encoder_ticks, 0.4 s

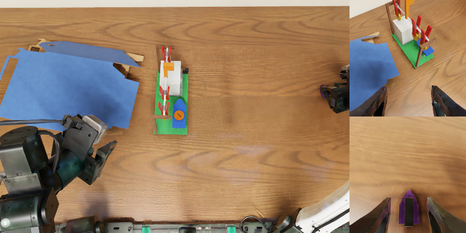R joints -37 119 71 -11 -38 -45, 431 -454 41, 70 24 -68, 31 -95 -1, 41. L joints 8 43 58 -62 34 31, 210 191 270, 64 -45 -62, -57 -82 1, 50. Camera 53 36 883, 32 0 -95, 0 -100 0
1625,3400,2857,1928,1615,1539,41,2140,2539,2712,1343,2430,2397,50

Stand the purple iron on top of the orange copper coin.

1619,3408,2843,1945,1609,1526,40,2140,2539,2712,1343,2430,2397,50
